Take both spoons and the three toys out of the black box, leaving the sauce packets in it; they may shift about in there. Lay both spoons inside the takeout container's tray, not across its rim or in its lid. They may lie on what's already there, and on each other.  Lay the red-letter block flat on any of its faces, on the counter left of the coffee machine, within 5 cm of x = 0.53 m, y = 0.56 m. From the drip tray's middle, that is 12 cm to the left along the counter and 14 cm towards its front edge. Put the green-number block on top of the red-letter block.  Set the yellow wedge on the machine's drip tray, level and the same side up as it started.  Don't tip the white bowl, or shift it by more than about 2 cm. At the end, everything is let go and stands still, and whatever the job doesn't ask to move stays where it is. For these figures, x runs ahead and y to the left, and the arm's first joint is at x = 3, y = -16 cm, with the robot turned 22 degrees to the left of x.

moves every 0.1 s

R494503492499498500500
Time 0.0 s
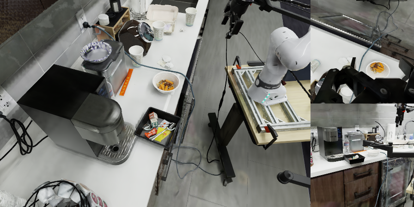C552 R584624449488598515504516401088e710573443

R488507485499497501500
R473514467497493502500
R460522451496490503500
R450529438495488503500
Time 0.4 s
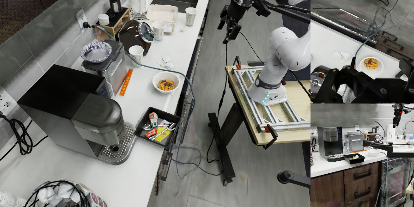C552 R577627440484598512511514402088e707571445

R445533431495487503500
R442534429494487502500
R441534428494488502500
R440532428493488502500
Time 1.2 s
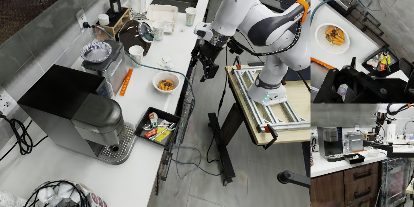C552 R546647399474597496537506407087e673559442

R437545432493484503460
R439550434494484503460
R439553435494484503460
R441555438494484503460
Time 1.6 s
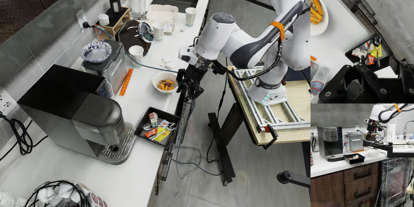C552 R531662381472595488551504414050e650559436

R442556441493484503467
R448550448494486502477
R453544455494488502487
R463531465495491502500
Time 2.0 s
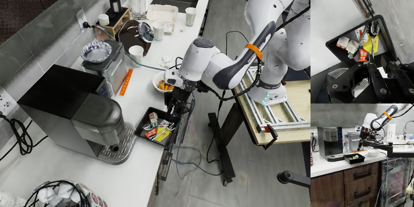C552 R519678368472594480561501421022e631565430

R470521473496493502500
R479509482497496502500
R486501488498497502500
R490497492498498502500
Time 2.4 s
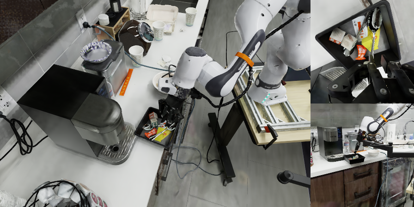C552 R515682364473593477564500423022e623569428

R493496494
R494497495
R495497496
R495498496
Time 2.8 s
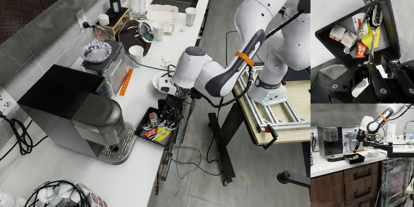C552 R514681363472593476565500424022e623569428

R496500497
R498501498
hold
hold
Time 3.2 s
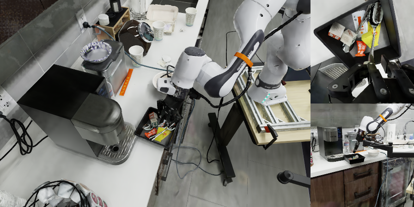C552 R513681362472593475565500424022e622570428

hold
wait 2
R496506499499502501500
R493513496499503502500
R490522494498503502500
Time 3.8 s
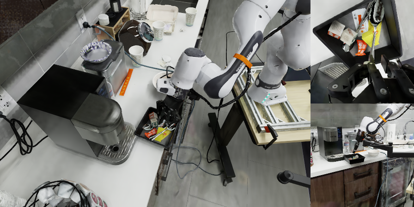C552 R512683361470592474565500424022e621571428

R488529492498504501500
R487532491499503501500
R486532490500503500500
R489527492
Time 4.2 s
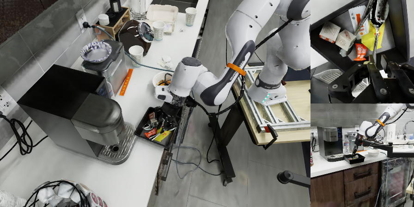C552 R509692359469591473564499423022e615575426

R491522495
R494517498
R496513500
R497508501
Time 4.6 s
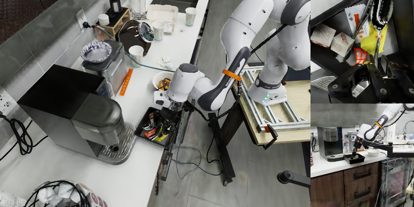C552 R508697358470591473564498423022e612578424

R497504501
R498501501
R498500502
R498500502
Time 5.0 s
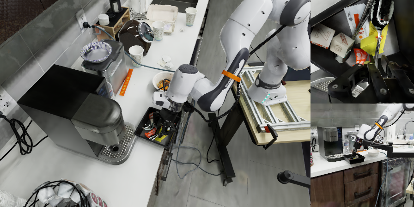C552 R508698358470591473564498423022e611579424

R498500502
R499500502
hold
R500501501500501500478
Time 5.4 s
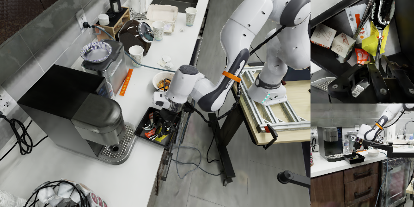C552 R508698358469592474563500422021e612579423

R500501501500500500478
R500500500500500500480
R500500500500500500489
R500500500500500500490
R500500500500500500490
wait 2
R500490500
R500480500
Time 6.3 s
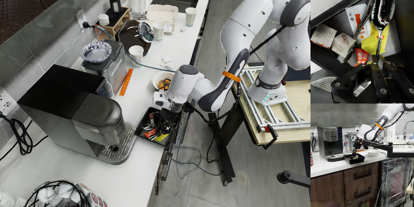C552 R507697358468591474563500422010e612578423

R501456501
R503434502
R509422520501501498490
R515419538501503497490
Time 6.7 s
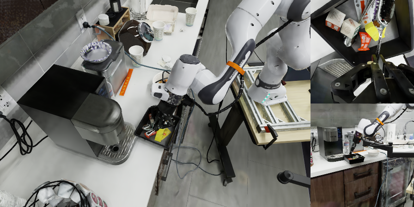C552 R504682359466591475562501422010e617574426

R521438563500506496490
R527460581500507496490
R533479592500506496490
R536489595501506496490
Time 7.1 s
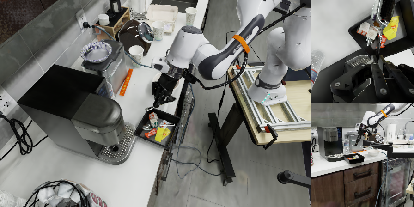C552 R505668382465591478554500416010e629566433

R537491594501505496490
R537490592500505496490
R536490590500505496490
R534491589500506496490
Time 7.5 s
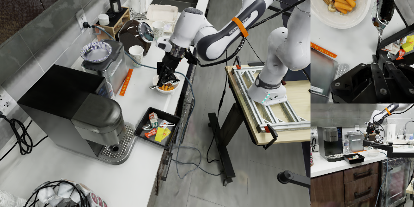C552 R510666411466592483546501411010e639562439

R533493588499506496490
R532494586499505497490
R531495585499505497490
R530496584498505497490
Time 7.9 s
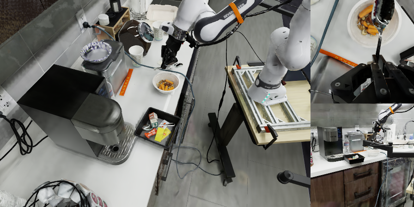C552 R515665440467593487538501407010e645560443

R528496582498505497490
R527496581498505497490
R525496580498505498490
R523495579498505498490
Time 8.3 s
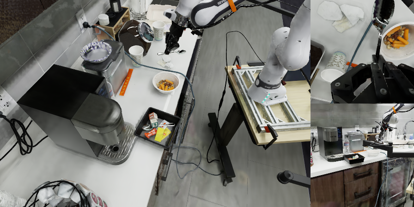C552 R521665469468594492529501404010e647559447

R521494579497505498490
R518493579497505498490
R514494580497505498490
R510497581497505498490
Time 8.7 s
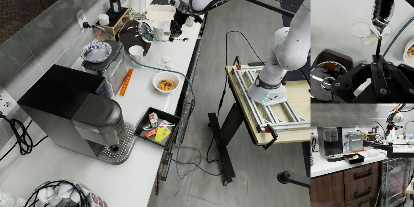C552 R527663496469595495520501402010e647560451

R505501582497505498490
R501503583497505498490
R495506584497504498490
R491507585497504498490
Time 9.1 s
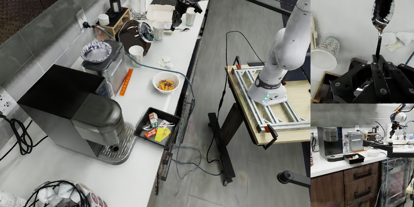C552 R531663523471596498510501401010e639563456

R485509586497505499490
R481511586497505499490
R476514586497505499490
R472516587497504499490
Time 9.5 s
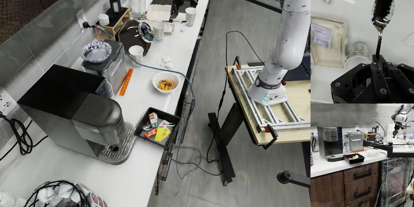C552 R529666550473596501501502400010e626571466

R469517586497504499490
R467517585498504499490
R468516575498503500490
R469514565497503501490
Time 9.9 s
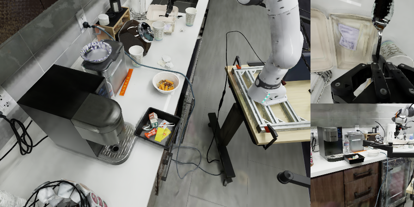C552 R524671574476597504495503400010e614586479

R473510547496502501490
R477505533496501502490
R481501518496500503490
R485498507496500503490
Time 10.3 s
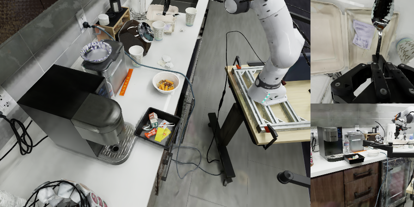C552 R520674585477597505492504400010e609598488

R489496500496500504490
R491495497496499504490
R494495496496499504490
R495495495495499503490
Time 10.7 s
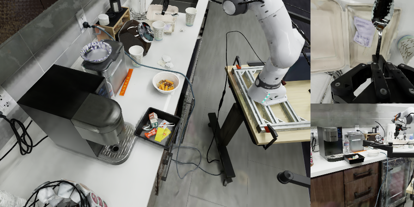C552 R518673586476597505492503400010e608600489

R497497497496499503490
R498498498497499502490
hold
hold
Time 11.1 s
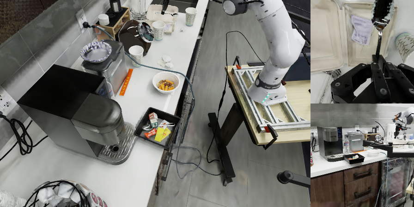C552 R518672585474597501492499400010e609601490

hold
hold
hold
hold
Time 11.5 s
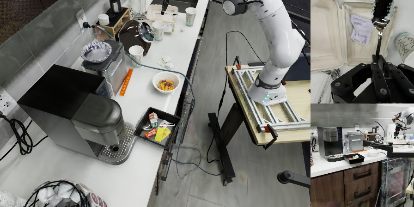C552 R517673585474597501493499400010e609602490

hold
R495507501
R489515501501502500490
R477531503
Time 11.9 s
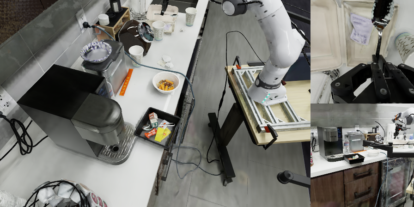C552 R516674585474597501494499400010e608604491

R466545505501505501490
R464551507501506501490
R466552510502506501490
R476546511502505501490
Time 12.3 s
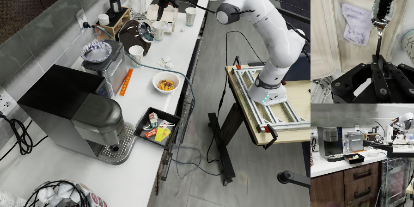C552 R508689584475597500492498400010e604615494

R484539512502505502490
R491527510502504502490
R495517507502504502490
R497510504502504502490
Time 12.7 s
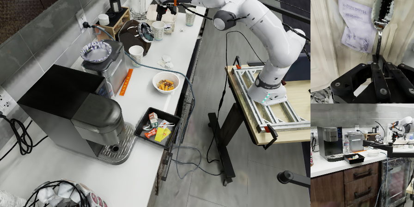C552 R507699585475597501491498400010e603624496

R498507502502503502490
R499505501502503502490
R500505499501503501490
R501505498
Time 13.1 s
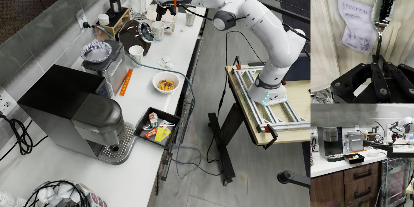C552 R506700586474596502490499400010e603624496

R501504498
R502503498
R502503498
R502504497500502500518
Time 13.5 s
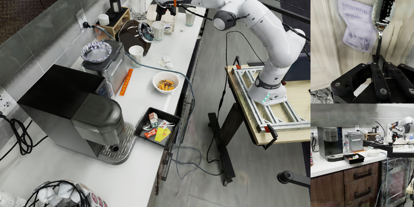C552 R505700587473596503490500401010e603623495

R504504495499502499518
R504504495499502499518
R504503497499501499509
R503500499
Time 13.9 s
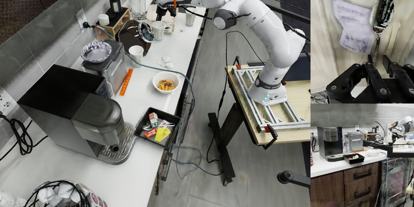C552 R506701585473596503489500401028e603622494

R502499500
hold
hold
hold
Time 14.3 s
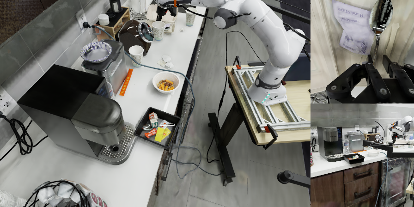C552 R506700585473596503489500401028e603620494

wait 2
R502491501
R504481501
R510457501
R516437500
R524423492
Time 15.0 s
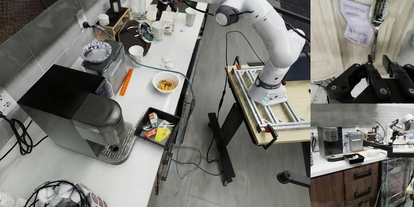C552 R506689586471596504488500401028e604614493

R531416484499499497500
R536434458499493497500
R539455435499488496500
R542477414500483496500
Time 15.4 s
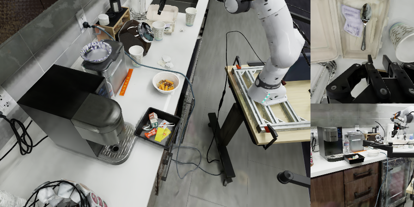C552 R512666577470595502494500400028e610595485

R544490404500481496500
R550505396499480495500
R556519393498480494500
R554526394498481494500
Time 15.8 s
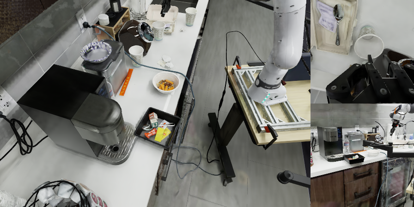C552 R518660550472596497512500401028e621576470

R547521397499481496500
R533508402501480499500
R523497407503480500500
R514493411504480501500
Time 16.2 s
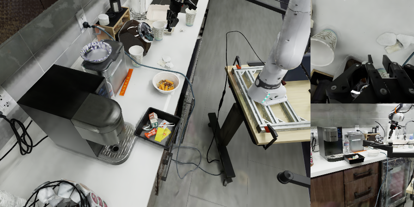C552 R526665518477597490530497405028e633565459

R508494414504480501500
R502496417504480502500
R498498419503481502500
R494499421503481502500
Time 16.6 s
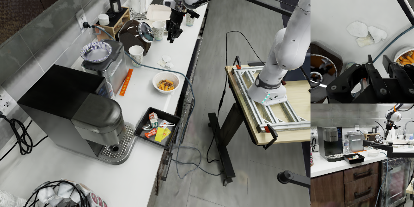C552 R526665488479597485547497412028e642561451

R492499423504481502500
R489498424504481502500
R488498424503482502500
R486497424503483502500
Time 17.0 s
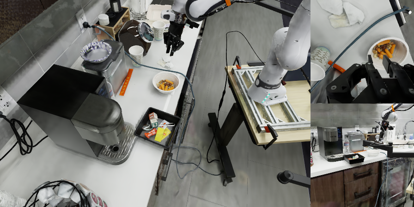C552 R524665460482597482564498423028e644560447

R485498424503483502500
R484498423503483502500
R482498423503484501500
R480501423502484501500
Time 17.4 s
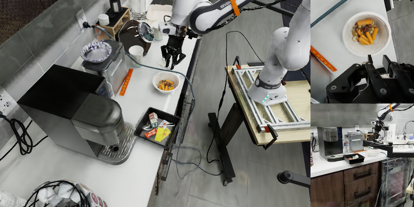C552 R523665433486597480577498437028e643560443

R476503423502484501500
R472508422502484501528
R469513421502484501528
R467519421501484501525
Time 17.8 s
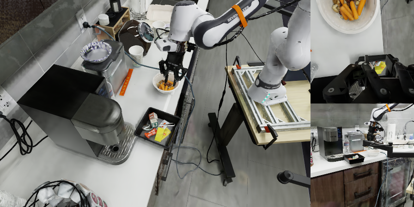C552 R522667407489597479588499452045e639562439

R466524420501484501515
R466530423501485501506
R466534424500485501500
R467533434500487501500
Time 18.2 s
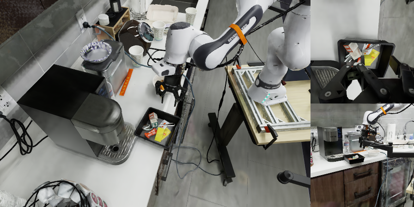C552 R520675382493597478595499468056e628566434

R467530444500489501500
R469522461500493501500
R470516472500495501500
R473509485
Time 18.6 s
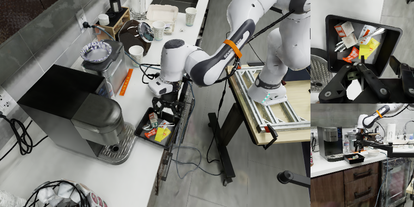C552 R517682369496597477597498477056e619571431

R475504494
R478501499
R480500500
R482500501
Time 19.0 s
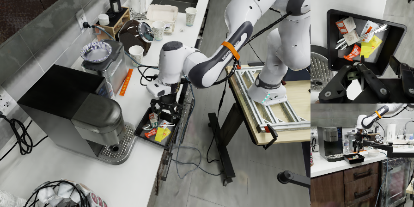C552 R516683368496597477597499478056e617573430

R483501501
R484501501
R488501502
R492500502
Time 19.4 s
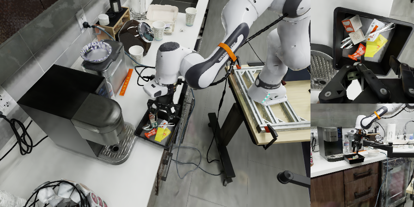C552 R512683368495597477597500477056e615574430

R497499502
R501498501
R503498500
R503498500
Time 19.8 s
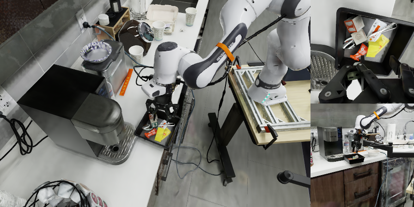C552 R511683368495597477597499477056e614575430

R503499500
R503498500
R503498500
R503498500
R503498500
R503498500
R503499500
R502499501
R502500501
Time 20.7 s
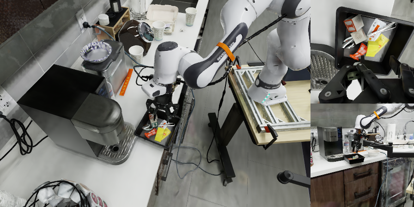C552 R511683368495597477597499477056e614575430

R502501501
R502501501
R502501501
hold
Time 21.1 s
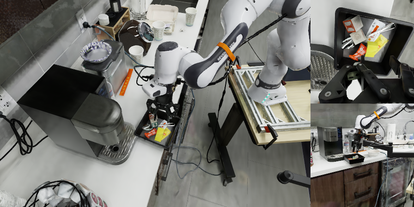C552 R511683368495597477597499477056e614575430

hold
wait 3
R497509497
R495517494
R493528491500501501500
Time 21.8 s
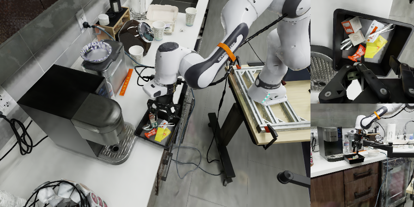C552 R512684368496597478597499477056e614575429

R490536488
R489541486
R489542487
R490537489
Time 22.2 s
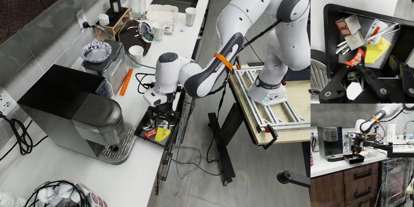C552 R512694365496597478597499477056e610578428

R490530492
R491524494
R492519495
R492514496
